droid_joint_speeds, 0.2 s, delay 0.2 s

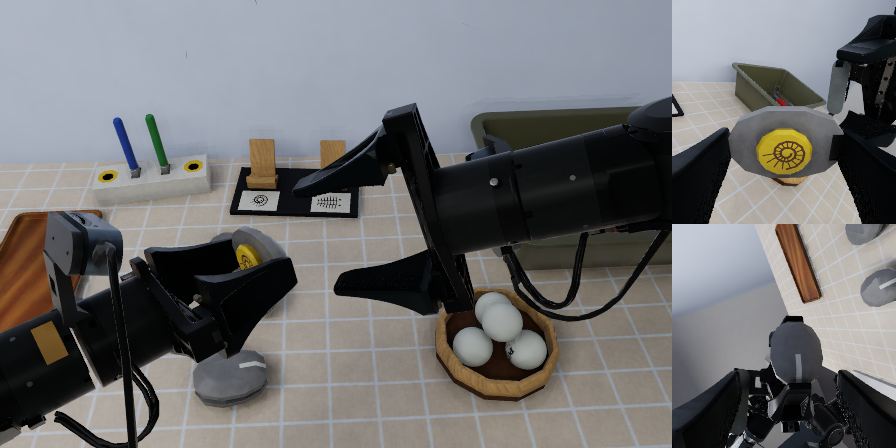R joints 26 93 -58 85 50 -2, 279 32 240, 12 91 -39, -36 -32 -88, 73. L joints -8 82 -19 50 -64 -51, 281 94 208, 61 -79 -10, -68 -58 45, 72. Camera 10 27 525, 70 1 -71, -1 -100 -2

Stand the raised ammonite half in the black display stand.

[0.00, 0.00, 0.01, 0.00, 0.00, -0.01, 0.26, -0.25, 0.64, -0.63, -1.03, 0.42, 0.91, 0.44]
